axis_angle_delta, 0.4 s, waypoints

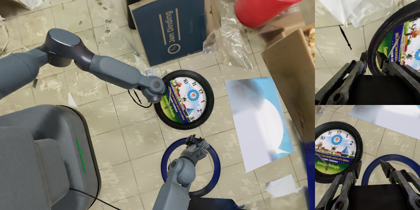R 601 -103 126, 46 19 -87, 37 -93 -1, 56. L 452 185 79, 1 0 -100, 99 -12 1, 25. Camera 431 51 1138, 2 8 -100, 96 -29 0

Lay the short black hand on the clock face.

right position: 0.0 0.0 0.0; gripper: 5.6
left position: -4.8 1.7 -0.6; rotation: -0.02 0.05 1.00 7.6; gripper: 2.5
